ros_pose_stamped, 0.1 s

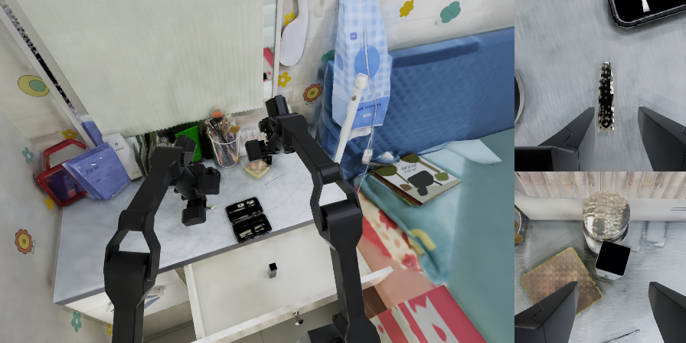R 573 -221 88, 49 1 -87, 2 -100 0, 46. L 464 28 36, 1 -25 -97, -99 15 -5, 27. Camera 7 -15 747, 60 -16 -79, -26 -97 0
right_pose: {position: {x: 0.5734, y: -0.2210, z: 0.0877}, orientation: {x: -0.967, y: -0.012, z: -0.253, w: 0.001}}
right_gripper: {position: 0.0457}
left_pose: {position: {x: 0.4639, y: 0.0279, z: 0.0361}, orientation: {x: 0.644, y: -0.754, z: 0.100, w: 0.078}}
left_gripper: {position: 0.0274}

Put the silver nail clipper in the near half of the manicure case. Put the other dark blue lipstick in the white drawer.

right_pose: {position: {x: 0.5807, y: -0.2210, z: 0.0759}, orientation: {x: -0.967, y: -0.012, z: -0.255, w: 0.001}}
right_gripper: {position: 0.0463}
left_pose: {position: {x: 0.4677, y: 0.0229, z: 0.0247}, orientation: {x: 0.646, y: -0.753, z: 0.100, w: 0.075}}
left_gripper: {position: 0.0283}
